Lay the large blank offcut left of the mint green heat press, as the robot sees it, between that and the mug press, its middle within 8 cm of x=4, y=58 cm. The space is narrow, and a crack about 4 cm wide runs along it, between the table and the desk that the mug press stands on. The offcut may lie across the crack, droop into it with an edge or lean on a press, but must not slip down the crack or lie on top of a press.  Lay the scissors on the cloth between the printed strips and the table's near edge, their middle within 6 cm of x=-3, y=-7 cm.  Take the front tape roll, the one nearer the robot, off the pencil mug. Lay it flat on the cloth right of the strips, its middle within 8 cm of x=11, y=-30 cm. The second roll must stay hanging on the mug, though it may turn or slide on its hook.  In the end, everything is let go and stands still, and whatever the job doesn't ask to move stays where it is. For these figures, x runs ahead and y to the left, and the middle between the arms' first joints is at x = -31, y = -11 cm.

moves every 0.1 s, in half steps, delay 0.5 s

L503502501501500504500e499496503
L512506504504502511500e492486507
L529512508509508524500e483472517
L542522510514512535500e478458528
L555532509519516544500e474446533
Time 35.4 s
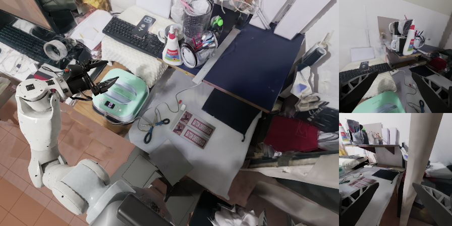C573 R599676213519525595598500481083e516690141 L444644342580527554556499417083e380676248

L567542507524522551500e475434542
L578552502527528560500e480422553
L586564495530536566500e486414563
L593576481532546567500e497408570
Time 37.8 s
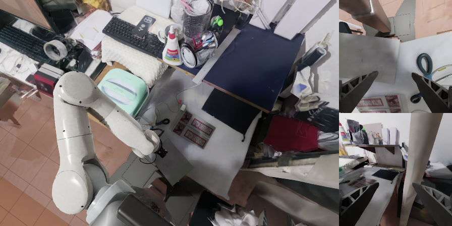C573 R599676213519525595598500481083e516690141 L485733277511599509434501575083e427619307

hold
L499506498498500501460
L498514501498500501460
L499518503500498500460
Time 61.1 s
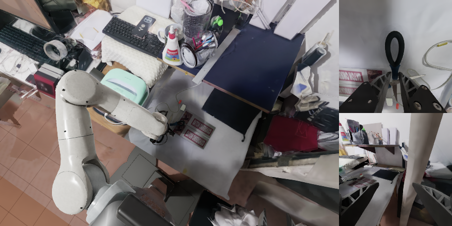C573 R599676213519525595598500481083e516690141 L498733300515598515421502562017e432616307

L501512431501562508490e545502494
L496510450501546508490e535502495
L494506468500528506490e520502497
L498502488501510502490e508500499
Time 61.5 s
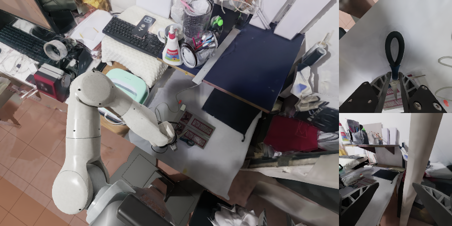C573 R599676213519525595598500481083e516690141 L508734284522597506469501595017e443616307

L499500496
hold
hold
hold
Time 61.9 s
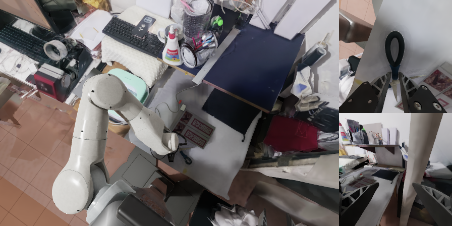C573 R599676213519525595598500481083e516690141 L508736274517599500504500600017e450616306

L499504498
L499508498
L497512499
L499512503e519492493
L499512503e524488491
L500510504
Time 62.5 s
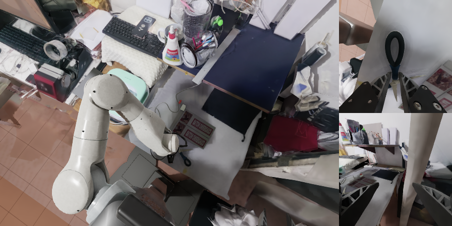C573 R599676213519525595598500481083e516690141 L508736273518598500504500600017e452616306

L500508504
L501506502
L500504500e507494497
Le507494495
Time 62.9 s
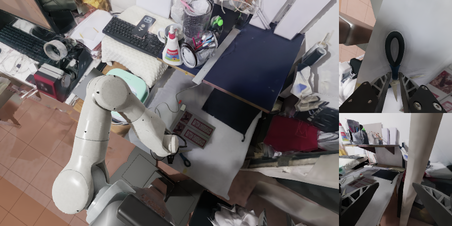C573 R599676213519525595598500481083e516690141 L508739272518598499505500600017e454616305

hold
hold
L499500503500500500514
L499500503500500500512
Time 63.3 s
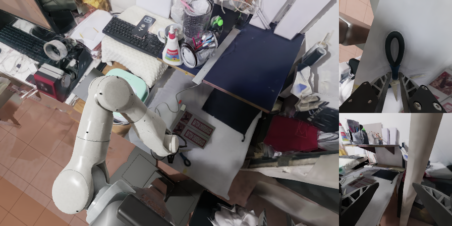C573 R599676213519525595598500481083e516690141 L508740273517598499505500600017e455616305

L499500503500500500509
hold
hold
hold
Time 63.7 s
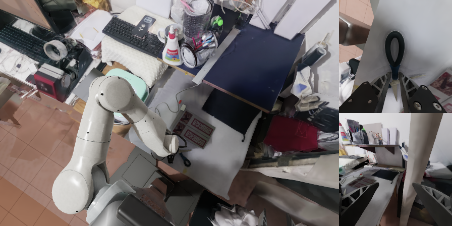C573 R599676213519525595598500481083e516690141 L508740273517598499505500600019e456615305

R500500500500500500460 L500494500
R500500500500500500460 L500488500
R500500500500500500460e496482478 L499486496
R500500500500500500478e496476472 L500488494
R497504499498500501490 L500488496e508482493
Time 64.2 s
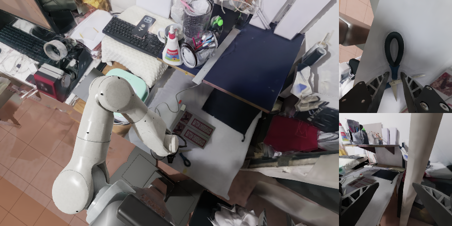C573 R599676213519525595598500481083e516689140 L508740273517598499505500600028e456615304

L500490496e509480490
L499492496
Re498480477 L498492494
Re499476475 L498492494
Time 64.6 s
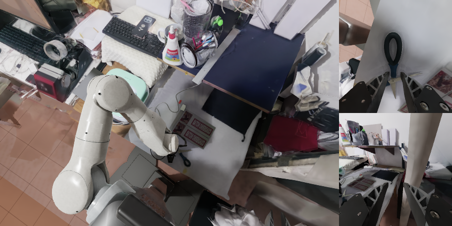C573 R599676213519525595598500481031e516688139 L508738274517598500504499600028e455613304

L499492496
L499492496
L500490496
L500490494
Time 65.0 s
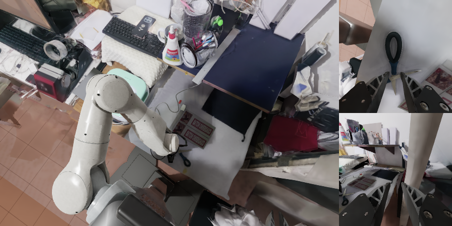C573 R599676213519524595598500480029e515687137 L508736274518598500504499600028e456610303

Re501486485 L500492494
Re501486485 L500492494
L500492496
L500494496
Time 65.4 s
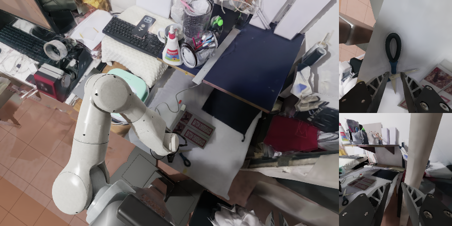C573 R599676213519525595598500481029e515685135 L508735274517598500504499600028e455609303

L500496494
L500498494
L500498496
L499500496
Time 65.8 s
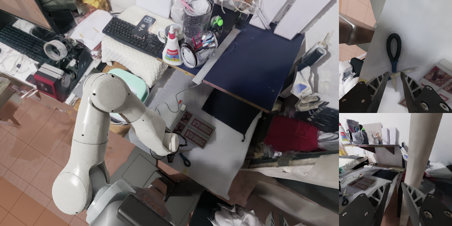C573 R599676213519525595598500481029e515683134 L508733274517598500504499600028e455608303

hold
hold
hold
L502498499e496500501
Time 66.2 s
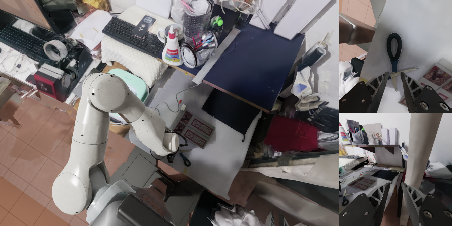C573 R599676213519525595598500480029e515683134 L508733273517598500504500600028e454608303

L502492506499494498500e485502506
L504486516499486496500e468506510
L504478522498478494500e450510515
L503470531498474494500e437514514
L499466537495470493500e424518514
L496460545495464491500e412522510
L487456550495462493500e401528504
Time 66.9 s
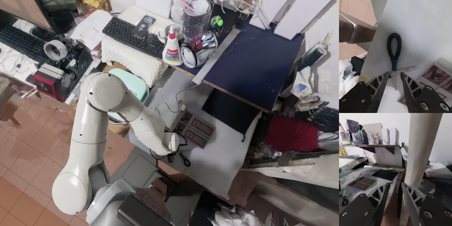C573 R599676213519525595598500480029e515683133 L508731275519598500500500600028e450609304

L478454555495460493500e393532496
L467452560495456491500e387536485
L455452560493456492500e383540474
L446452559493458494500e387542462
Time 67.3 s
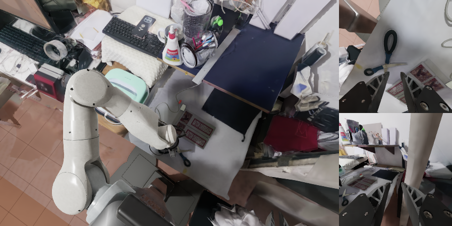C573 R599676213519525595598500480029e515683133 L509725282523597502481503598028e437611306

L435454559493458494500e391544452
L425458555493458494500e395546439
L416462549493458494500e403546430
L411466541492460497500e412546422
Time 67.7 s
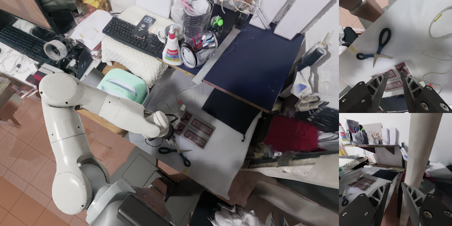C573 R599676213519525595598500480029e515683133 L501714296527596507448509585028e412619303

L409468535495462498500e424544420
L408474527495466498500e435540416
L408480518495470498500e444536415
L415482513497472497500e455534417
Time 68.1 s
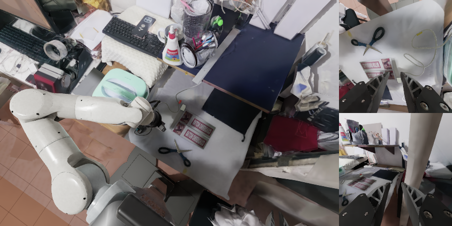C573 R599676213519525595598500480029e515683133 L486705307528595511425515564028e390629291

L423486506497474499500e467528425
L432488502498478501500e475522435
L445492497498484501500e484518446
L461496498500488500500e489512459
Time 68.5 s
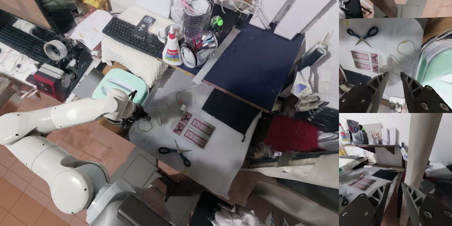C573 R599676213519525595598500480029e515683133 L466699314526595514411518542028e376637274

L478498498500494500500e493506477
L491498499e499502492
L497500499
hold
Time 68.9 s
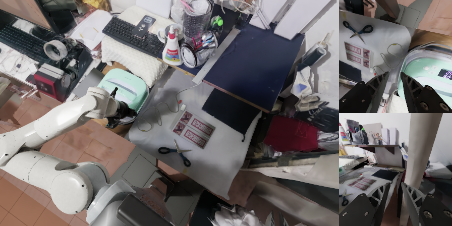C573 R599676213519525595598500480029e515683133 L452697314524596517406519527028e370642261

hold
hold
R498504505e503502501
R493512520501496497500e502510510
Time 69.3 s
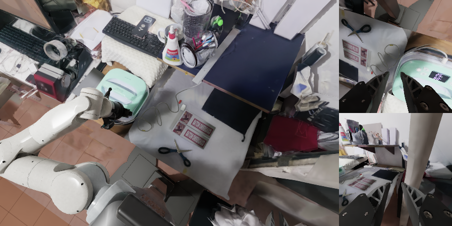C573 R599676213519525595598500480029e515683133 L449696314524596517405519525028e369643257

R483522541502490495500e500524523
R473528564505486492500e500536539
R461528588508482486500e499544552
R448524610511478483500e497548565
R434510630514474480500e500550577
R418494645516470475500e501550587
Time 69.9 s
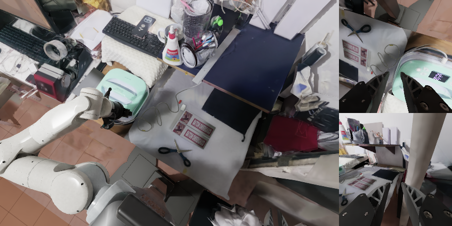C573 R598679217516524596599498484029e515686136 L449696314524596517405519525028e369643257

R404472657519466467500e505546597
R390450660524464461500e508542604
R378426656527462458500e508534610
R369406644529462452500e510526614
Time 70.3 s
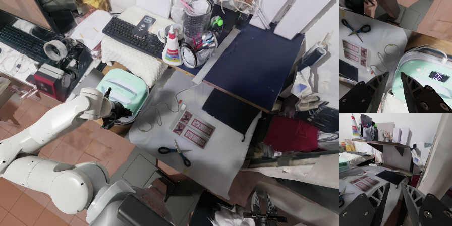C573 R588684238505518598599486498029e515694148 L449696314524596517405519525028e369643257

R363388628532464449500e510516614
R359378608533468447500e508506610
R361376585533472447500e507498602
R366378564534476448500e506492594
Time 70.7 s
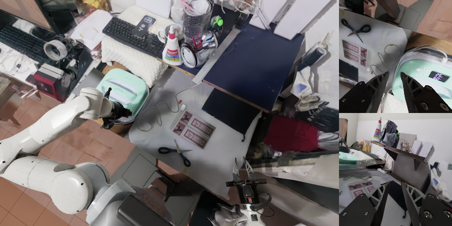C573 R567677269484506598589458517029e515702167 L449696314524596517405519525028e369643257

R377388543533480453500e504488584
R392402526529482459500e504486571
R411420515523486465500e504486561
R436440505518492474500e502488544
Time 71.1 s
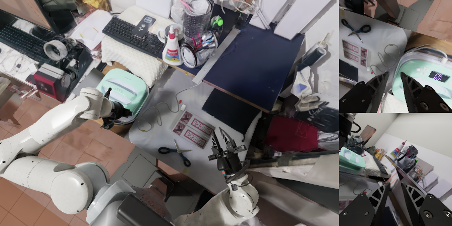C573 R540655292462496593561424522029e517704188 L449696314524596517405519525028e369643257

R460464502511496485500e499492524
R485484499506498493500e499496509
R496494500
hold
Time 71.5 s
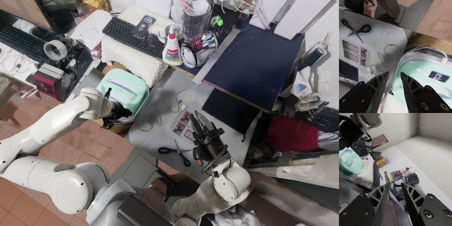C573 R518636298450492586533406511029e518702202 L449696314524596517405519525028e369643257

hold
hold
hold
hold
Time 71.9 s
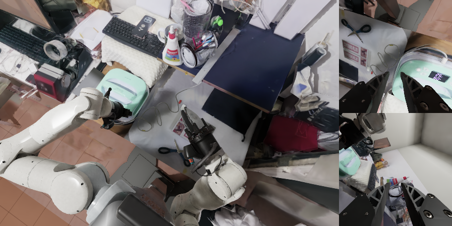C573 R513632298447491585526404506029e518701207 L449696314524596517405519525028e369643257

R502500506498502501500e500498504
R499506520494504502500e501498508
R495516538487506505500e504496511
R494528556482508505500e505494518
R490534568480512503500e506492521
R489540577475518503500e507490525
R487546582477522500500e507488529
R485546585477526496500e508486531
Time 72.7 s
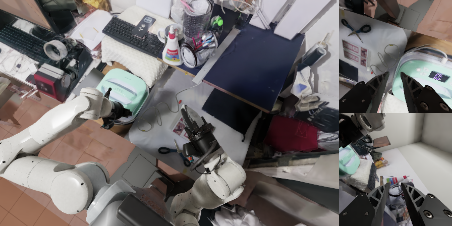C573 R513633302450494587528404510029e518700208 L449696314524596517405519525028e369643257

R488548582479530491500e508484533
R491540576483532485500e508482533
R495536566488534481500e508482533
R500520556496536478500e508482531
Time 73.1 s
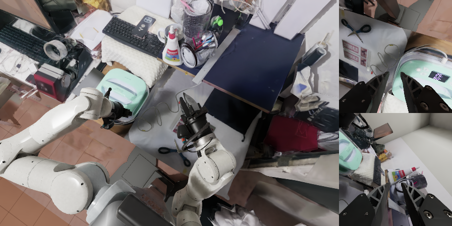C573 R513641318463507593532407520029e520698213 L449696314524596517405519525028e369643257

R502510544501536476500e507482529
R501496536507534474500e506482528
R499486526509530473500e506484526
R498480516512526474500e506486521
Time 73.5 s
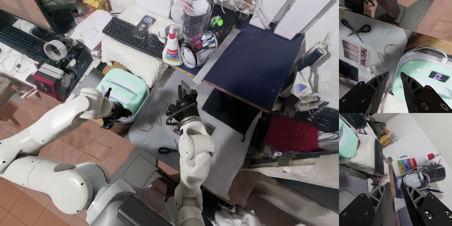C573 R513649333489521597529407523029e521695219 L449696314524596517405519525028e369643257

R497478508511520479500e504488516
R495484504509514486500e502492512
R497490503507508491500e502496506
Re501498502
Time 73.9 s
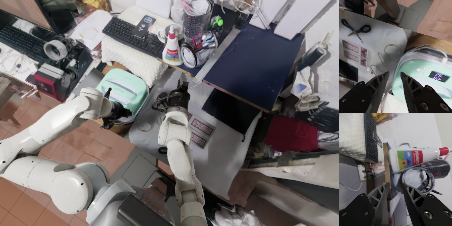C573 R515648341519516597516402513029e522692225 L449696314524596517405519525028e369643257

hold
hold
hold
hold
